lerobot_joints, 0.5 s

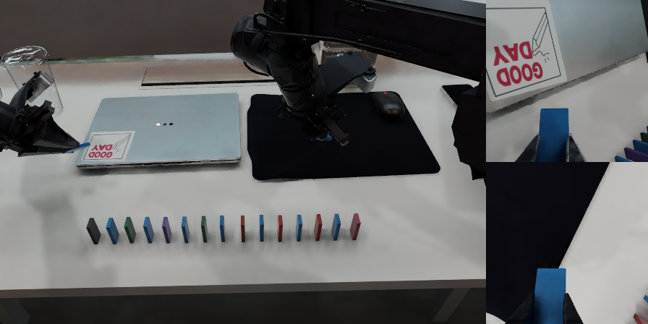R joints 36 125 120 -83 28 104, 391 -106 130, 28 -36 -89, -90 -41 -12, 20. L joints 19 120 96 -61 45 27, 436 325 92, 26 -64 -72, -26 -77 58, 20. Camera -100 35 520, 74 -2 -68, -5 -100 -3
{"right_j1.pos": 36.5, "right_j2.pos": 125.4, "right_j3.pos": 119.9, "right_j4.pos": -83.1, "right_j5.pos": 28.2, "right_j6.pos": 104.0, "right_grip.pos": 23, "left_j1.pos": 18.9, "left_j2.pos": 120.5, "left_j3.pos": 96.3, "left_j4.pos": -60.8, "left_j5.pos": 44.7, "left_j6.pos": 27.3, "left_grip.pos": 23}

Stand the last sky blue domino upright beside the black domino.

{"right_j1.pos": 30.3, "right_j2.pos": 111.8, "right_j3.pos": 108.4, "right_j4.pos": -80.8, "right_j5.pos": 15.0, "right_j6.pos": 103.2, "right_grip.pos": 19, "left_j1.pos": 20.3, "left_j2.pos": 114.6, "left_j3.pos": 90.8, "left_j4.pos": -64.4, "left_j5.pos": 40.6, "left_j6.pos": 6.7, "left_grip.pos": 19}
